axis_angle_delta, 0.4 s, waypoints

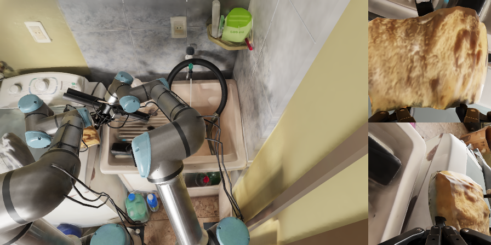R 530 369 137, -32 59 -74, -33 67 67, 0. L 469 493 133, 10 -2 -100, -94 -34 -8, 63. Camera -111 -31 1067, 57 -3 -82, -5 -100 0

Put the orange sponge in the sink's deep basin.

right position: 0.3 -0.8 0.0; rotation: 0.16 -0.90 0.40 0.2; gripper: 0.0
left position: -0.3 0.3 -0.4; rotation: -0.40 0.74 0.54 0.2; gripper: 6.2
